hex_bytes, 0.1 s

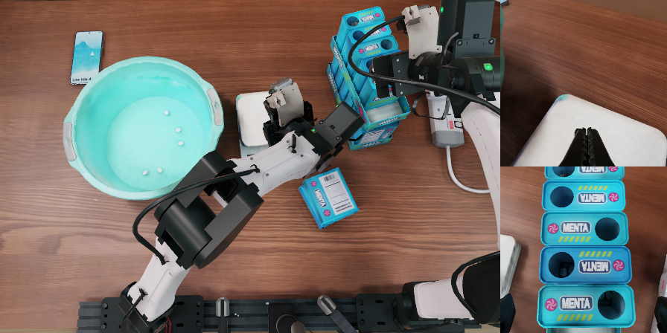R 250 664 396, -17 80 57, 96 0 28, 88. L 27 803 389, -47 44 77, 86 3 51, 0. Camera 903, -2 95 30, 100 2 0

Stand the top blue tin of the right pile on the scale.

8008008008008008000008237E77D97EF7CB8E0FFF
